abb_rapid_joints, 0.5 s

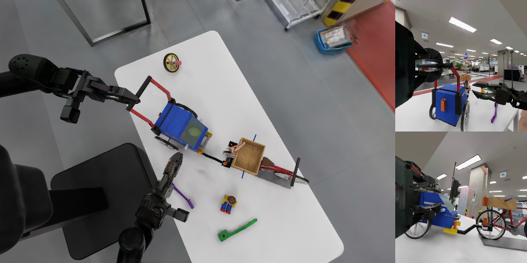R joints -20 -49 76 -102 -126 -25 36, 423 -49 159, 76 65 10, 16 -3 -99, 34. L joints 38 32 16 -133 -56 -27 0, 374 156 300, 79 -62 -1, -1 0 -100, 15. Camera 449 -166 899, 10 22 -97, 91 -42 0
T_ROB_R: MoveAbsJ [-20.1,-48.9,75.6,-102.4,-125.6,-24.7,36.0], vmax, fine, tool0;
T_ROB_R: g_MoveTo 34.4;
T_ROB_L: MoveAbsJ [38.3,31.6,15.6,-132.6,-56.5,-27.5,-0.4], vmax, fine, tool0;
T_ROB_L: g_MoveTo 14.7;

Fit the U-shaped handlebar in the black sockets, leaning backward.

T_ROB_R: MoveAbsJ [-18.8,-47.3,75.0,-100.1,-131.2,-22.5,35.7], vmax, fine, tool0;
T_ROB_R: g_MoveTo 35.6;
T_ROB_L: g_MoveTo 0.0;
